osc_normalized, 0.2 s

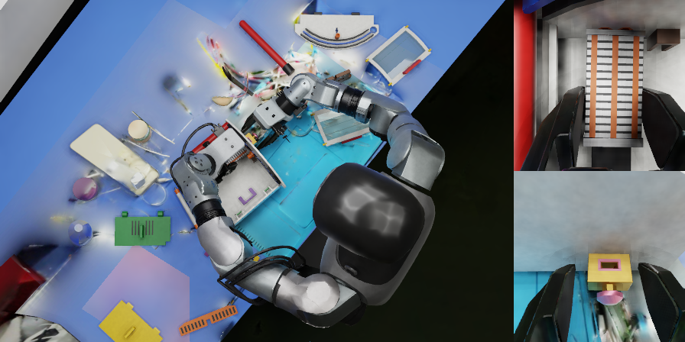R 297 -78 32, 26 84 -48, 96 -29 0, 44. L 317 -14 33, -15 -49 -86, -95 30 -1, 38. Camera 130 154 1206, 10 -15 -98, -84 -55 0

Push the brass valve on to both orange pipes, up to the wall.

[-0.011, -0.020, 0.014, -0.018, -0.003, -0.014, -0.09, 0.000, 0.000, 0.000, 0.000, 0.000, 0.000, 1.00]
